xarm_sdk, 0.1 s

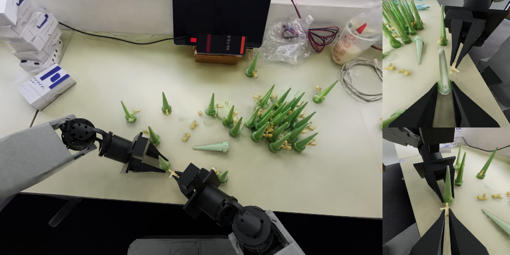R 361 1 34, 55 70 -46, 78 -63 -1, 8. L 395 43 16, -22 -84 -50, -97 26 -1, 28. Camera 263 -30 530, 43 -1 -91, -1 -100 0
right.set_servo_cartesian([361.3, 1.1, 33.9, -179.3, -62.9, 50.7])
right.set_gripper_position(74)
left.set_servo_cartesian([395.4, 43.2, 16.0, -179.0, -59.8, -105.8])
left.set_gripper_position(264)

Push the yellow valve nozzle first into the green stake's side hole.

right.set_servo_cartesian([364.8, 2.6, 35.1, -179.2, -62.2, 52.2])
right.set_gripper_position(0)
left.set_gripper_position(0)
